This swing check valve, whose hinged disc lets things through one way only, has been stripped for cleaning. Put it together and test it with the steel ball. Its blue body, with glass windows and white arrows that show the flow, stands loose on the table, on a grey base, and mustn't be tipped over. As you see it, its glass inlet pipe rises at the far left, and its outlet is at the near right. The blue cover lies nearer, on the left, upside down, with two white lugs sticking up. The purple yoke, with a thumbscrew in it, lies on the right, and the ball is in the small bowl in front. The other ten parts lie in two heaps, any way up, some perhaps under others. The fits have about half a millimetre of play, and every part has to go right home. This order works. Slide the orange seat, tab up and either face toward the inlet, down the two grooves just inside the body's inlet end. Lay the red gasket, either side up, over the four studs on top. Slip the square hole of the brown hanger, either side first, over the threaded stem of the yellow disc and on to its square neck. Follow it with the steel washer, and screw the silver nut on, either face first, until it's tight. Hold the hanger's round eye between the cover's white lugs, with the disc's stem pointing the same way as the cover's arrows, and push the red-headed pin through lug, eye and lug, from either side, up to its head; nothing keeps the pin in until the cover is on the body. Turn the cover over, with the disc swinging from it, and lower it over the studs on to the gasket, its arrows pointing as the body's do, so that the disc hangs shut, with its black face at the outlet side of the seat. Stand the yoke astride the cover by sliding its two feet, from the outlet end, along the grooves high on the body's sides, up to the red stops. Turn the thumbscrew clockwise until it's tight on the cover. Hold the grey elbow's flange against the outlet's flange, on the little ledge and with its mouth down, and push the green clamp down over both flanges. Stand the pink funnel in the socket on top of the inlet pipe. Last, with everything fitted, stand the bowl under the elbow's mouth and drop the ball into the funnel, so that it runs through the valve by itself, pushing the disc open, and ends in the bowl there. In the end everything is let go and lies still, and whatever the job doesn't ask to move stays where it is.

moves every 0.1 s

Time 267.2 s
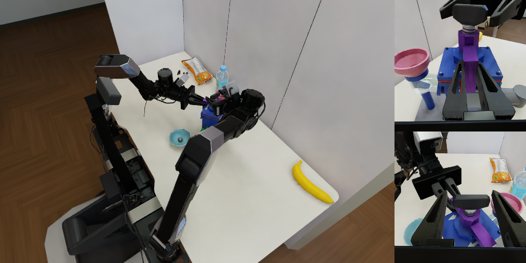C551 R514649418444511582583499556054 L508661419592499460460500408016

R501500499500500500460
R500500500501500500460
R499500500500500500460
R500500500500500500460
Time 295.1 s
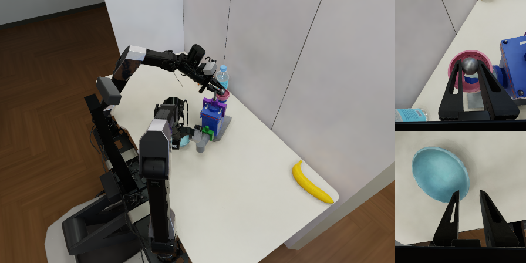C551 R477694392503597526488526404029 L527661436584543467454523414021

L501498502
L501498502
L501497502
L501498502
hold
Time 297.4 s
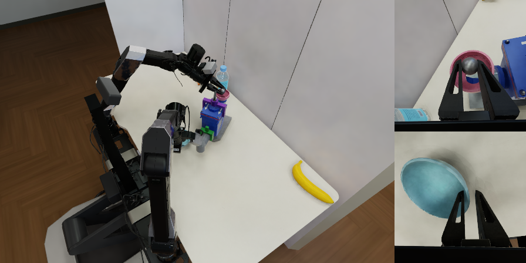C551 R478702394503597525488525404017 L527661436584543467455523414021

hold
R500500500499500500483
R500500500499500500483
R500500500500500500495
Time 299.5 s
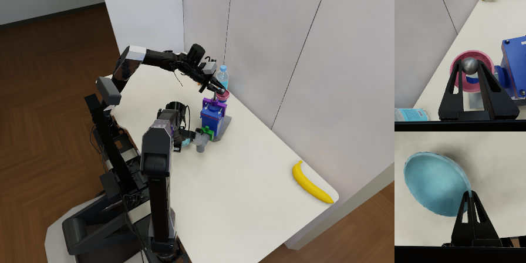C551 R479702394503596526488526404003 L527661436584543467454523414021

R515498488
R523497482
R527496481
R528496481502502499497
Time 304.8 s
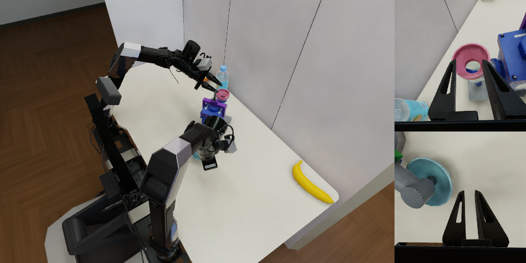C551 R511690367513596526526522406016 L521658439584542467454523414035

R519503483497486491500 L485491505
R518504483497486492500 L493496502
R517504483496487492500 L498500500
R515504484496489493500 L499502500
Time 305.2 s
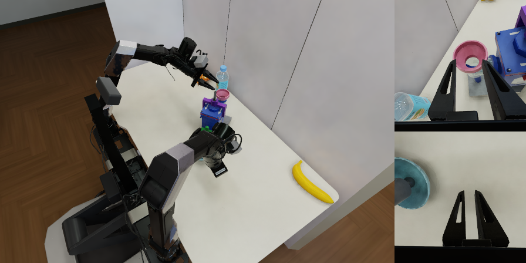C551 R518692361519595524548512413016 L518656440585542467455524414035

R510503488498493495500
R508503490498494496500
R507502490497493496500
R507502491497495496500
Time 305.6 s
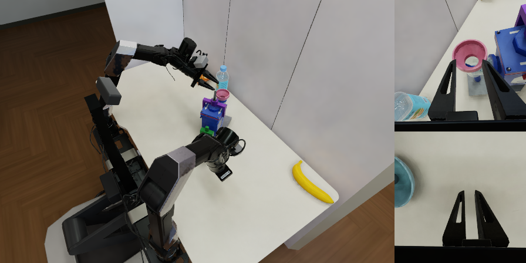C551 R521693357523595523558506419016 L518656440584542467455524414035

R506502492498496497500
R504502495499497498500
R503501495499497498500
R504501494498496497500
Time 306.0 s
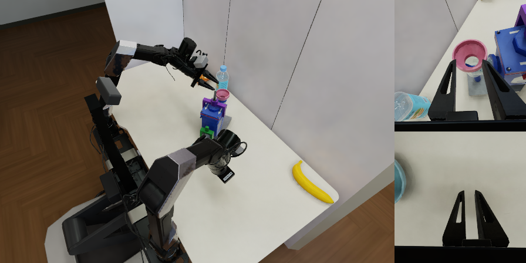C551 R523693356525594523563502422016 L518656440584542467455524414035

R505502492498496497500
R503502495499498499500
R501501497
hold
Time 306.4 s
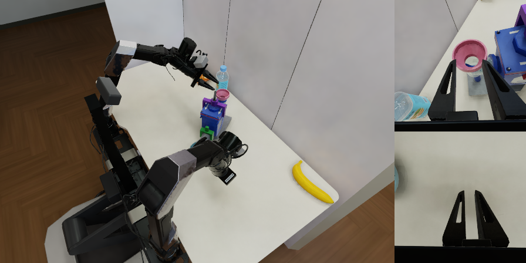C551 R524694354526594522565500424016 L518656440584542467455524414035

hold
hold
hold
hold
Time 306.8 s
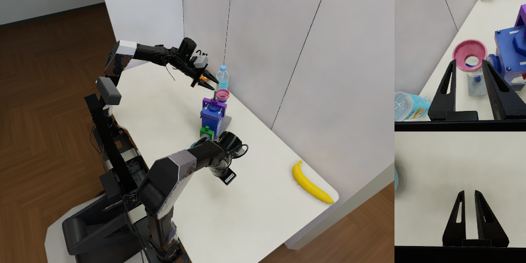C551 R524694354526594522564500424016 L518656440584542467455524414035

hold
hold
hold
hold
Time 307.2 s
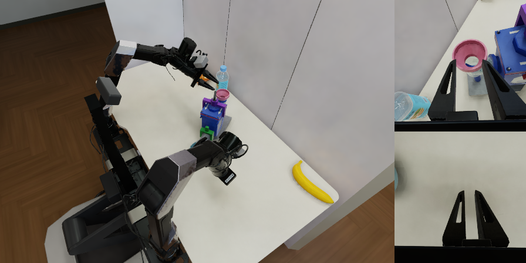C551 R524694354526594522564500424016 L518656440584542467455524414035

hold
hold
hold
hold
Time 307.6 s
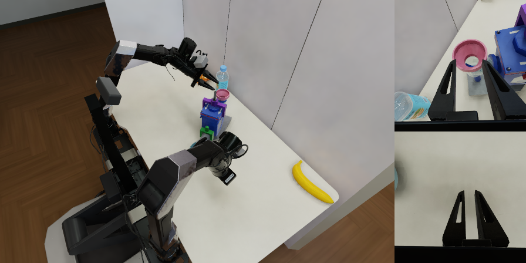C551 R524694354526594522564500424016 L518656440584542467455524414035

done
